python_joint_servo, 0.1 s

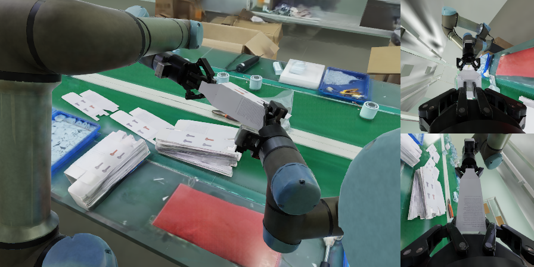R joints 122 -68 125 -226 -96 111, 492 135 286, 87 44 -20, 32 -21 92, 68. L joints 99 -63 81 -41 -158 47, 525 277 310, -19 -97 -16, -33 21 -92, 18. Camera -116 9 729, 69 34 -64, 45 -89 0
right.servo_j([2.135, -1.180, 2.184, -3.936, -1.669, 1.946])
right.gripper.move(0.068)
left.servo_j([1.736, -1.103, 1.409, -0.724, -2.758, 0.829])
left.gripper.move(0.018)

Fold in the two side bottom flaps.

right.gripper.move(0.028)
